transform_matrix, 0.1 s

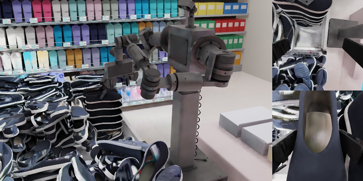R 567 -58 393, 56 0 -83, 0 -100 0, 66. L 481 114 507, -8 -27 -96, -99 -7 10, 96. Camera 943 1675 1068, -32 -88 -34, -94 34 0
right matrix: 0.828 -0.004 0.561 0.567 -0.004 -1.000 -0.002 -0.058 0.561 -0.001 -0.828 0.393; gripper: 0.066
left matrix: 0.091 -0.993 -0.079 0.481 -0.961 -0.066 -0.269 0.114 0.261 0.100 -0.960 0.507; gripper: 0.096

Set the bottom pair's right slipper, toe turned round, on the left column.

right matrix: 0.827 -0.007 0.562 0.569 -0.005 -1.000 -0.004 -0.059 0.562 0.000 -0.827 0.400; gripper: 0.065
left matrix: 0.091 -0.993 -0.079 0.481 -0.961 -0.067 -0.268 0.114 0.261 0.100 -0.960 0.508; gripper: 0.095
